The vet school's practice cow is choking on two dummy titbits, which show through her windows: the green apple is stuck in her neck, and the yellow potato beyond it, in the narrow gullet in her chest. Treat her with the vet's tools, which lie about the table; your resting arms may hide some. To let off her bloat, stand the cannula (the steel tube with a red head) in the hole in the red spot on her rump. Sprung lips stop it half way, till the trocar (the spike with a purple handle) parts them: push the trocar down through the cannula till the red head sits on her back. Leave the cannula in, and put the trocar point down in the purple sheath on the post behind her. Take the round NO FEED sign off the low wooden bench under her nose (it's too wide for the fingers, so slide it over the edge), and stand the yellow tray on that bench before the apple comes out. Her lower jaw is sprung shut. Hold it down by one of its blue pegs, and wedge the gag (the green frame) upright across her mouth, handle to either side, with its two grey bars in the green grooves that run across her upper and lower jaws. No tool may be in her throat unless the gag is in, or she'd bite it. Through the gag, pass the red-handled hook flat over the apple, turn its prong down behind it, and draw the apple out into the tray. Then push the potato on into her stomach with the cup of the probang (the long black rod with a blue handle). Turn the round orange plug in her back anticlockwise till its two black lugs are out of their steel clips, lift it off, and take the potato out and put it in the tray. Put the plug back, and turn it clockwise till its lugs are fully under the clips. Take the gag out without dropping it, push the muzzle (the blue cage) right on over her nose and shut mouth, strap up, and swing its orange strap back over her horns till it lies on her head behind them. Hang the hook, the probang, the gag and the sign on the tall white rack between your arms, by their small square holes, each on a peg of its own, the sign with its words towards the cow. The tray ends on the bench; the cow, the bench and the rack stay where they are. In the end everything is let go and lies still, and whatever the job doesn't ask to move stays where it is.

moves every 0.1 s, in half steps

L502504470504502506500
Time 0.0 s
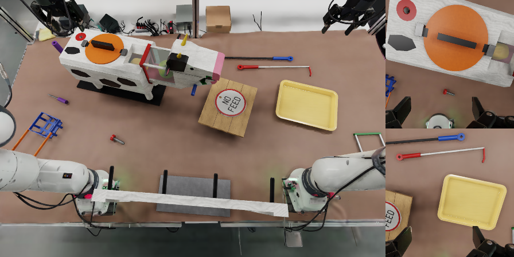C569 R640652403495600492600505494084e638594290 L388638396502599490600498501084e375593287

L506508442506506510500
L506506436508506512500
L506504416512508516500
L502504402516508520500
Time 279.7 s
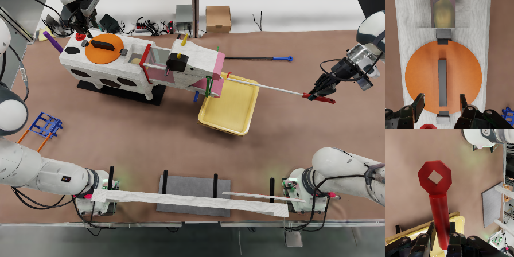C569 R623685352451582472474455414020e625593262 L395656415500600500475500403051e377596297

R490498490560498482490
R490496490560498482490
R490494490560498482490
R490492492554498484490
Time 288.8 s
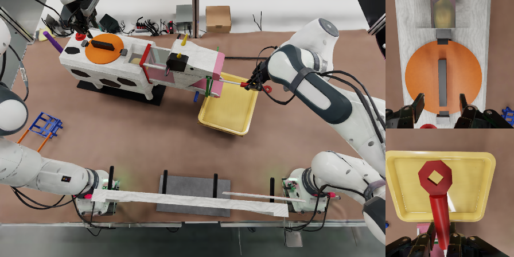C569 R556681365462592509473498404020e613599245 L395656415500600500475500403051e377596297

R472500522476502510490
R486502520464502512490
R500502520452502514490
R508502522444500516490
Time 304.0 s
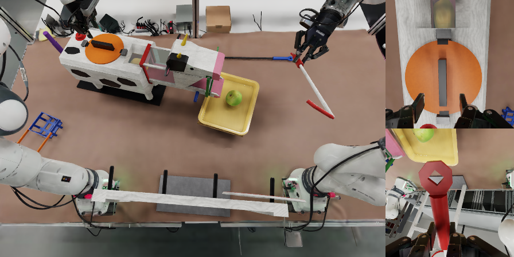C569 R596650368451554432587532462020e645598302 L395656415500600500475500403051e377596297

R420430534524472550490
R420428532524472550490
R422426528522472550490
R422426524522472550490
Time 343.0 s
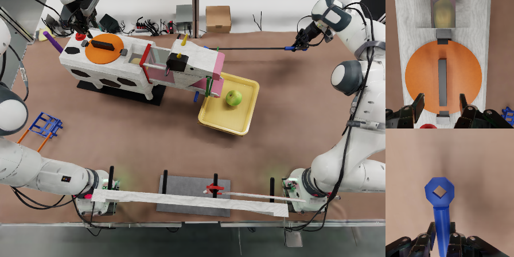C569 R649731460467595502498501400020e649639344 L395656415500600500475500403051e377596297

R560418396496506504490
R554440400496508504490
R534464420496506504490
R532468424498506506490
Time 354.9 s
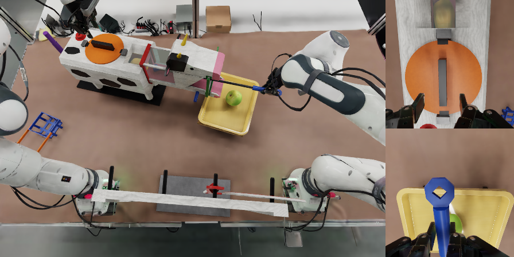C569 R579696368469594510474502404020e623595250 L395656415500600500475500403051e377596297

R486502514496496504490
R486502514496496504490
R486502514496496504490
R486502514496496504490
R486502514496496504490
R486502514
R490502510
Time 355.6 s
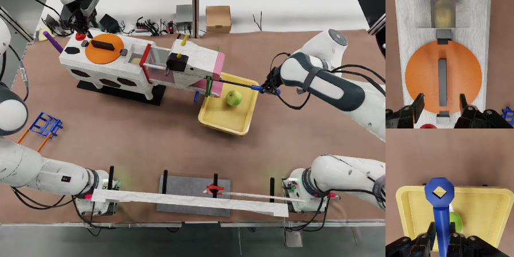C569 R578696369468594509474501403020e624595252 L395656415500600500475500403051e377596297

R496502506
hold
R504498502
R504496500
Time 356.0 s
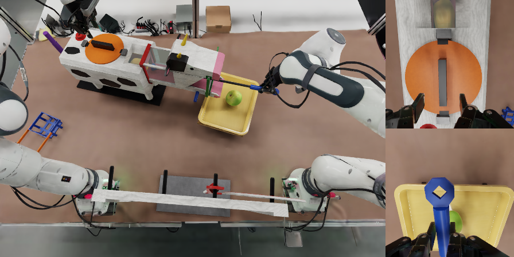C569 R577697370467594508474499403020e624594255 L395656415500600500475500403051e377596297

R504496500
R504498500
R506498500
R506498500
R506498500
R506498500
R506498500
R506498500
R504498498
R504498498
hold
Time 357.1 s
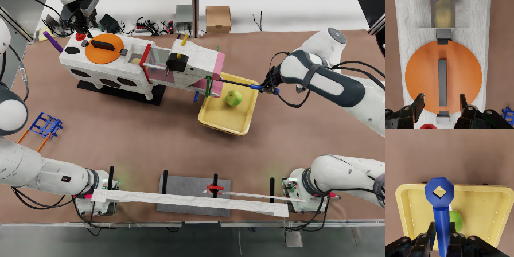C569 R577696370466594508475499403020e624594255 L395656415500600500475500403051e377596297

hold
R496500498
R492500498
R488500500
R484500500
R480502502
R478504502
R474504504
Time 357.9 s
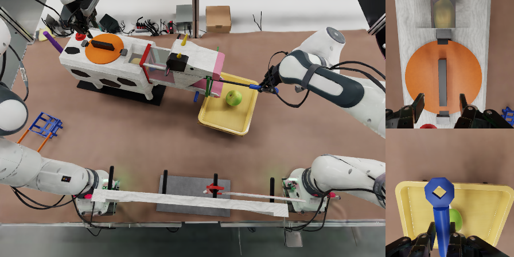C569 R575696370466594508476500403020e624594255 L395656415500600500475500403051e377596297

R472506506
R476506508
R476506508
R476506510
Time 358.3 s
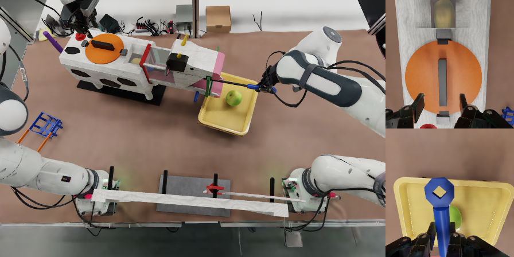C569 R573696371466594508477500403020e624594256 L395656415500600500475500403051e377596297

R476506508
R474506508
R474506508
R476506508
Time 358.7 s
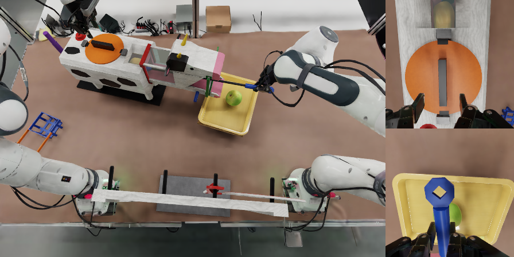C569 R571696371466594508477500403020e624594257 L395656415500600500475500403051e377596297

R482506508
R486506506
R490506506
R492506504
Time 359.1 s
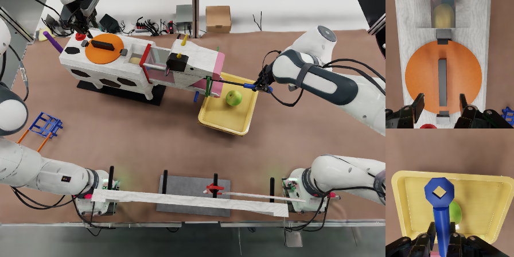C569 R569696372466594508477500403020e624593258 L395656415500600500475500403051e377596297

R494506504
R494506504
R494506504
R494506504
R494506504
R494506502
R498504502
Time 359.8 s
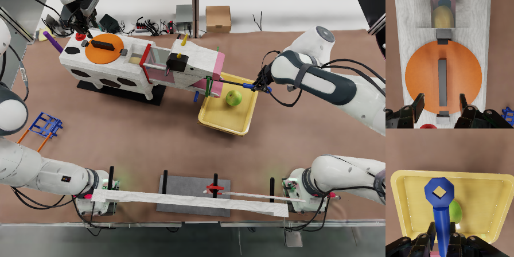C569 R568696372466594508475499403020e623593259 L395656415500600500475500403051e377596297

hold
R504502502
R504500502
R504500502
R504500502
R504502502
R506502502
R504502500
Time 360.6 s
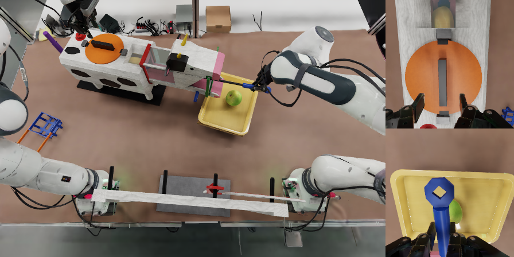C569 R568696372466594508475499403020e623593259 L395656415500600500475500403051e377596297

R504502500
R504500500
R504500500
R504500500
R504502500
R504502500
hold
R486502504
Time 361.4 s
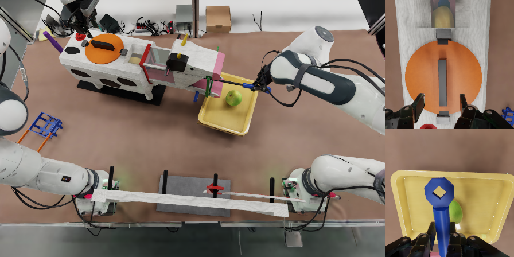C569 R568696372466594508475499403020e623593259 L395656415500600500475500403051e377596297

R468502510
R450502514
R440502516
R438502518
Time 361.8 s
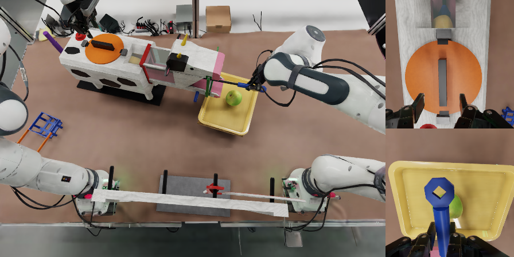C569 R563696373467594509475500403020e623593262 L395656415500600500475500403051e377596297

R438502520
R440502522
R440502522
R442502522
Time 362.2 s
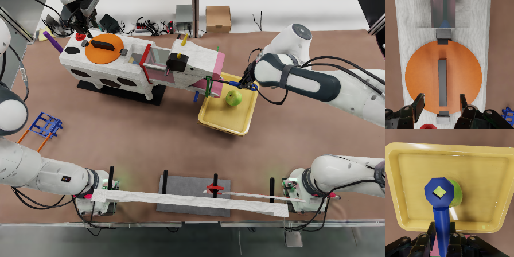C569 R552696376467594509475500403020e623593269 L395656415500600500475500403051e377596297

R442502522
R460502518
R466502516
R472502516
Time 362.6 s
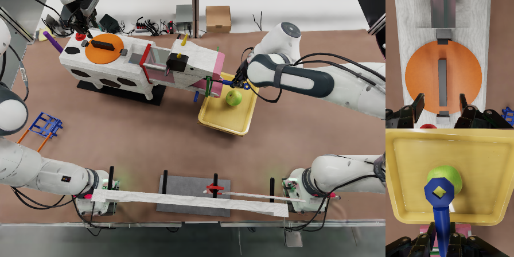C569 R544697377467594508475500403020e623593275 L395656415500600500475500403051e377596297

R472500516
R478500512
R482500512
R486502512
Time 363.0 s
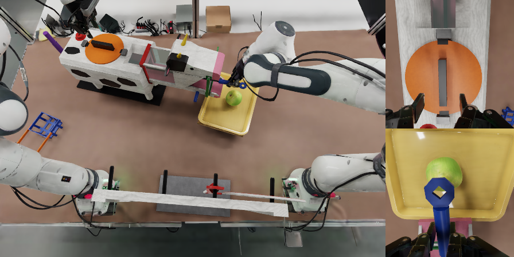C569 R540697378467594508475499403020e623593279 L395656415500600500475500403051e377596297

R486502512
R486502510
R484502510
R488500508
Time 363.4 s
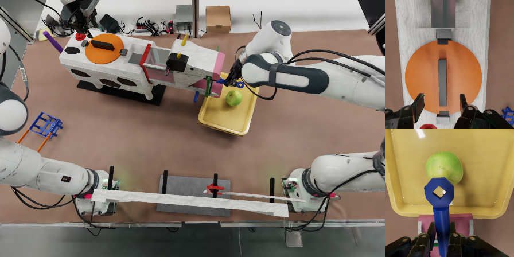C569 R537697379467594508475500403020e623593282 L395656415500600500475500403051e377596297

R494500508
R498500506
R502500506
R504502504
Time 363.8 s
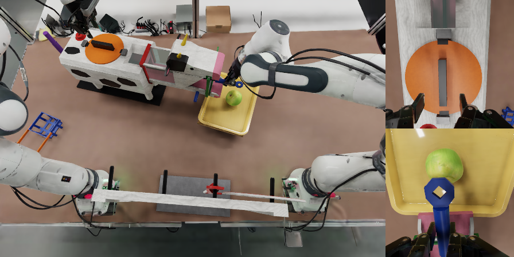C569 R536697380466594508475499403020e623594283 L395656415500600500475500403051e377596297

R504502504
R504500502
R504500502
R504500502
R504500502
R506500504
R506500504
R504500502
R504500502
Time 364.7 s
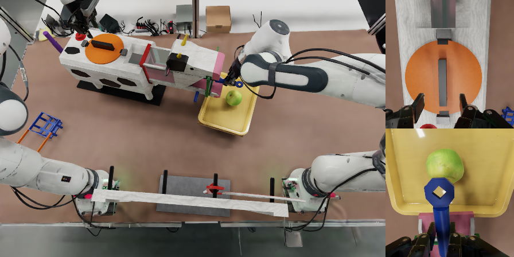C569 R537697380467594508475499403020e623594283 L395656415500600500475500403051e377596297

hold
hold
hold
hold
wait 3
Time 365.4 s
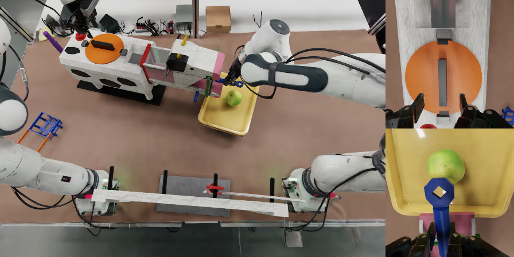C569 R537697380467594508475500403020e623594283 L395656415500600500475500403051e377596297

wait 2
R510500496 L502524502
R520500494 L506548504
R528500490 L508572506500500500495
R536498486 L512584506500500500495
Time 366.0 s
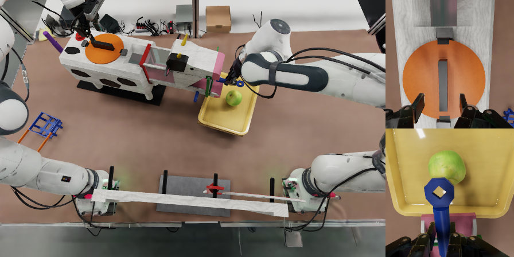C569 R538697381467594508475499403020e623594283 L395662416500600500475499403048e377596297

R542498482 L510580504500500500495
R546496478 L508572502
R550494474 L506558500
R552492470 L504548498
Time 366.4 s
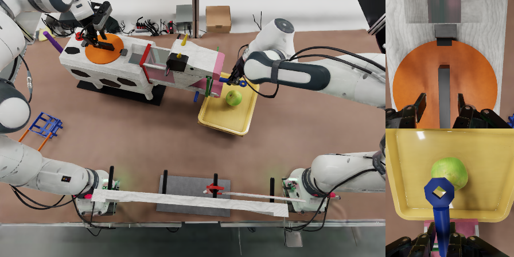C569 R542697381467594507475499403020e623593282 L396673417499600499475499403046e377597299

R554492468 L502530496
R558492466 L502516496
R584496462 L502504498
R608498458
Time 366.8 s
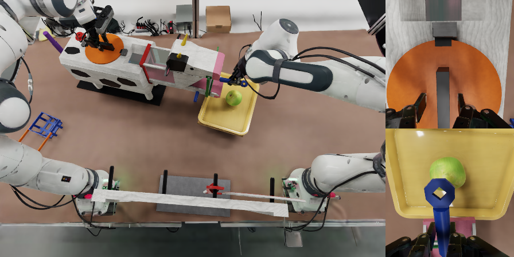C569 R542696380463593508476498403020e623593279 L396677417499600499475499403046e377597299

R638502453
R638506455502502490490
R640514457502502486490
R640522459500504484490
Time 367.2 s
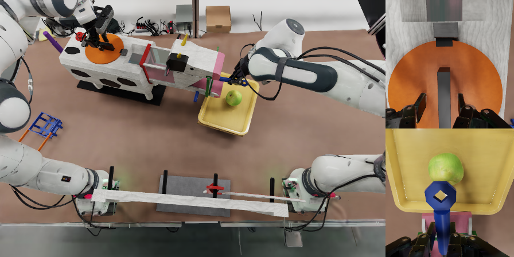C569 R541693379459591509477499403021e623593276 L396676417499600499475499403046e377597299

R640526463498504482490
R640528465498504482490 L500500496
R640528467498504482490 L500500494
R640528465498504482490 L500498494
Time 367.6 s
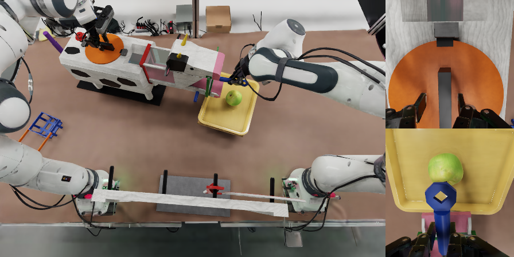C569 R542693379459591509477499403021e623593275 L396677417500600500475499403046e377597299

R640528465498504482490 L500498494
R638528465498504482490 L500496494
R638528465498504482490 L500496494
R638528465498504482490 L500496494
R638528465498504482490 L500496494
R636526465498504482490 L500496494
R500500500500500500490 L500500500
L500500500
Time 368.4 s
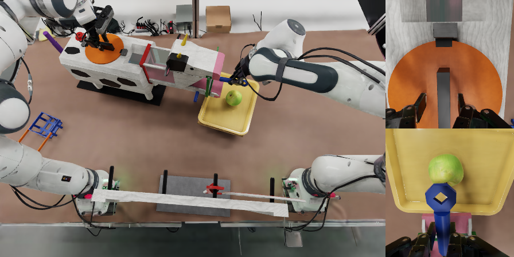C569 R542693379459591509477499403021e623593275 L396676417500600500475500403046e377596298

R498500502
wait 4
R500496500
R500490498
R500486496
R500482494
R500480490
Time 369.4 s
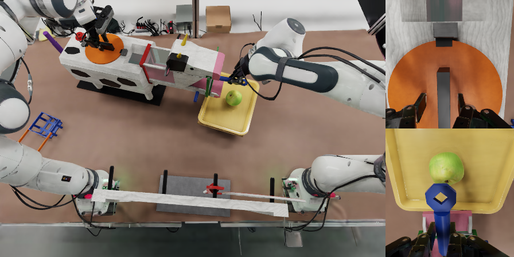C569 R541692379459591509477499403020e623593275 L396677417500600500475500403046e377596298

R502478488
R504482486
R506484486
R508488488
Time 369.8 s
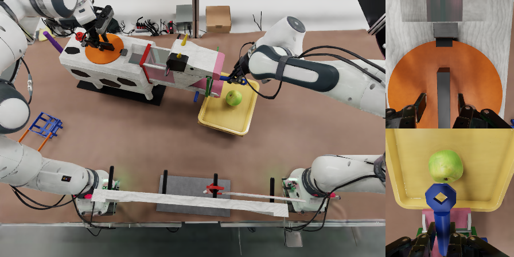C569 R540691379459591508477499403020e623593275 L396677417500600500475500403046e377596298

R508488488
R514488486
R520488484
R526488482
R532488482
R530488482
R530488480
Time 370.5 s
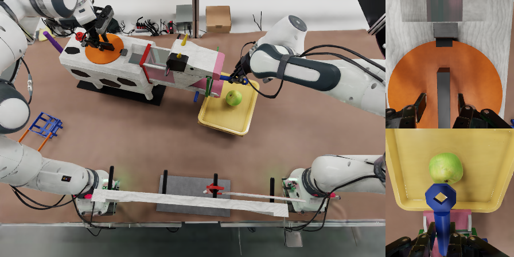C569 R542690380459591508476498403020e623593275 L396677417500600500475500403046e377596298

R532490478
R536492474
R538492474
R532492474
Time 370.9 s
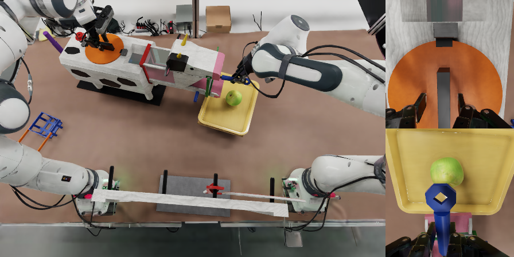C569 R545691379460591508476498403020e623593274 L396677417500600500475500403046e377596298

R530490474
R530490472
R526490472
R528490470
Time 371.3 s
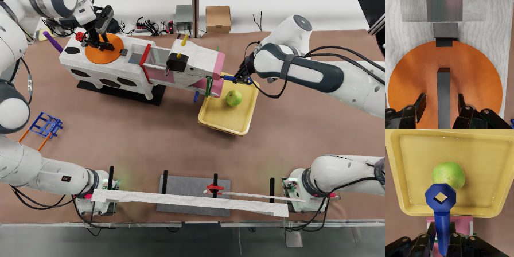C569 R547690379461592508476499403020e623593272 L396677417500600500475500403046e377596298

R528490470
R530490468
R532490468
R526490470
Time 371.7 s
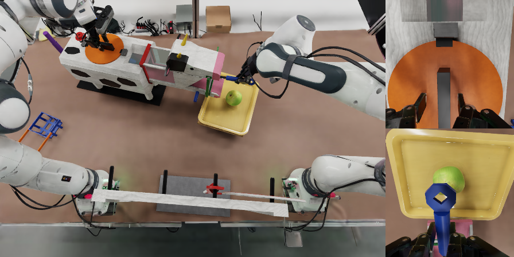C569 R550690379461592508476499403020e624592270 L396677417500600500475500403046e377597298

R524490470
R524490468
R526490468
R530490468
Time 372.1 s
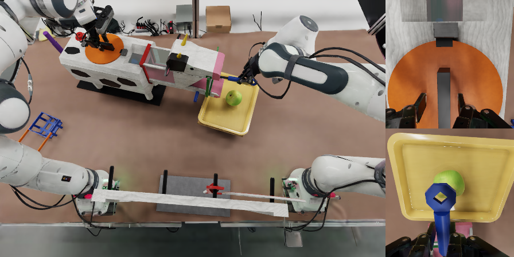C569 R551690378461592508476499403020e624592269 L396677417500600500475500403046e377597298

R524490468
R524490468
R522490468
R520488470502498506490
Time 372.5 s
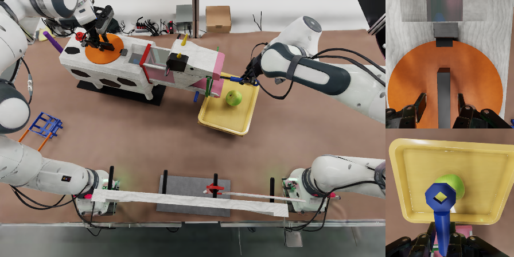C569 R554691378462592508476499403020e624593267 L396677417500600500475500403046e377597298

R516488470502498506490
R510488472502498506490
R508488472502498506490
R506490472502498506490
R506490472502498506490
R506490472502498506490
R506490472502498506490
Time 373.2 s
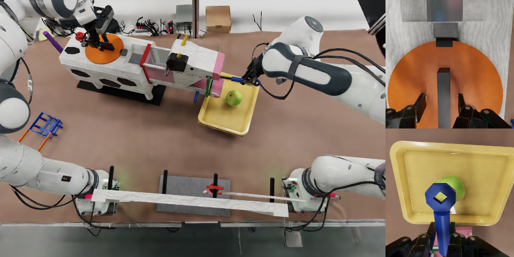C569 R555691377462592508477499403020e624593266 L396677417500600500475500403046e377597298

R506488472502498506490
R504488476502500506490
R502486484
R498486488
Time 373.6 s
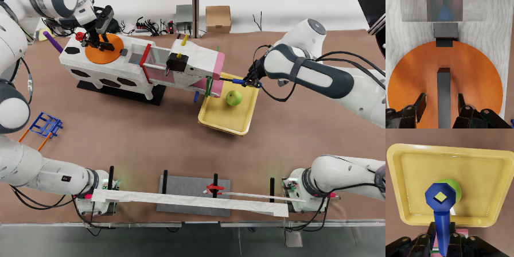C569 R557691375461592508477498403020e624593264 L396677417500600500475500403046e377597298

R496486492
R494486494
R494488494
R494488494
R494488494
R494488494
R494486494
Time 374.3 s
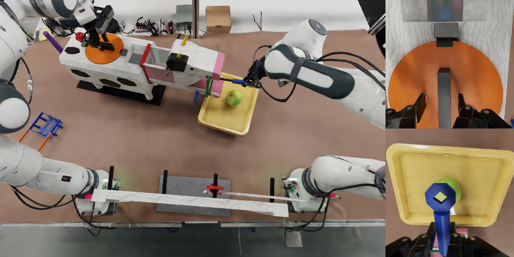C569 R556690375460591508477498403020e624593263 L396677417500600500475500403046e377597298

R496488496
R498492496
R498494496
R498496498
